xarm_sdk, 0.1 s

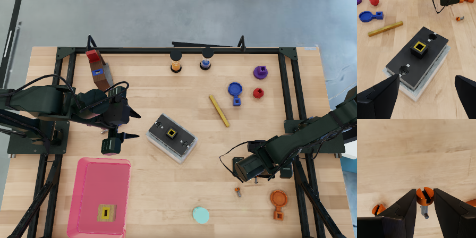R -141 -276 33, -22 -3 -98, -4 -100 4, 16. L -18 120 224, -2 -72 -70, -100 3 0, 55. Camera -226 -8 932, 31 0 -95, 0 -100 -1
right.set_servo_cartesian([-141.1, -275.6, 33.1, 177.5, 12.4, -2.9])
right.set_gripper_position(172)
left.set_servo_cartesian([-17.8, 119.7, 224.2, 179.9, -45.7, -91.8])
left.set_gripper_position(584)

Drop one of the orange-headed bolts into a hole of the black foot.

right.set_servo_cartesian([-140.9, -275.7, 44.5, 177.5, 12.2, -3.3])
right.set_gripper_position(0)
left.set_servo_cartesian([-17.8, 119.6, 224.1, 180.0, -45.7, -92.0])
left.set_gripper_position(586)
